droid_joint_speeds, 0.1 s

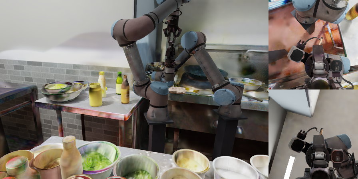R joints 129 -51 99 -318 -90 11, 250 114 475, 0 -1 100, -75 66 0, 32. L joints 33 -115 84 -59 -90 -16, 250 113 491, 0 0 -100, 65 76 0, 32. Camera -1080 583 539, 95 -14 -29, -14 -99 1

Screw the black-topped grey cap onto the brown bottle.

[0.00, 0.00, 0.00, 0.00, 0.00, 0.00, 0.94, 0.00, 0.00, 0.00, 0.00, 0.00, 0.00, 0.99]
